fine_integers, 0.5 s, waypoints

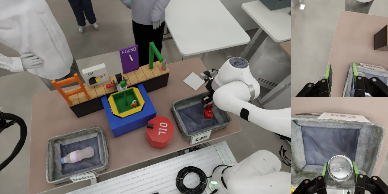R 388 -424 140, 3 1 -100, 14 -99 -1, 51. L 456 501 335, 51 15 -85, 28 -96 0, 42. Camera 53 45 988, 48 -15 -86, -29 -96 0
38828,-42372,14002,-31255,-2173,-523,5146,45569,50136,33527,-29194,-4147,-8414,4152

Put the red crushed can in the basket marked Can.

38888,-42413,14104,-31273,-2187,-531,6994,45565,50146,33528,-29194,-4152,-8414,4189
